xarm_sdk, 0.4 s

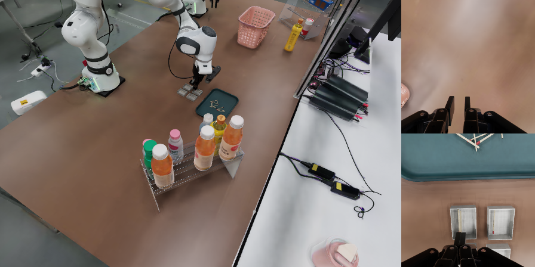R 448 -296 32, -15 1 -99, -6 -100 0, 1. L 320 124 292, 4 -7 -100, -80 -60 1, 18. Camera 888 -1139 884, -24 54 -81, 87 49 6
right.set_servo_cartesian([447.9, -296.1, 31.9, -179.8, 8.8, -3.3])
right.set_gripper_position(11)
left.set_servo_cartesian([319.7, 124.4, 292.1, 179.5, -4.4, -53.3])
left.set_gripper_position(177)

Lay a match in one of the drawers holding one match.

right.set_servo_cartesian([447.1, -297.7, 34.4, -180.0, 8.7, -3.2])
right.set_gripper_position(0)
left.set_servo_cartesian([319.6, 124.4, 292.0, 179.5, -4.4, -53.3])
left.set_gripper_position(172)
